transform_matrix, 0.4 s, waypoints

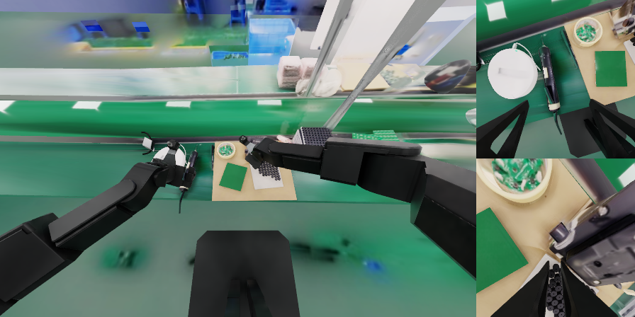R 555 -46 29, 27 12 -96, 70 -70 11, 17. L 454 238 126, 47 -13 -87, -27 -96 0, 99. Base. Camera 216 27 632, 50 0 -87, 0 -100 0
right matrix: 0.660 0.703 0.266 0.555 0.701 -0.703 0.119 -0.046 0.270 0.108 -0.957 0.029; gripper: 0.017
left matrix: 0.839 -0.267 0.474 0.454 -0.231 -0.964 -0.134 0.238 0.492 0.002 -0.870 0.126; gripper: 0.099
base: 0.000 0.000 0.000

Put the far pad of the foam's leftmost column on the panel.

right matrix: 0.662 0.699 0.269 0.556 0.698 -0.706 0.116 -0.046 0.271 0.111 -0.956 0.026; gripper: 0.018
left matrix: 0.842 -0.263 0.471 0.454 -0.227 -0.965 -0.133 0.238 0.489 0.005 -0.872 0.126; gripper: 0.100
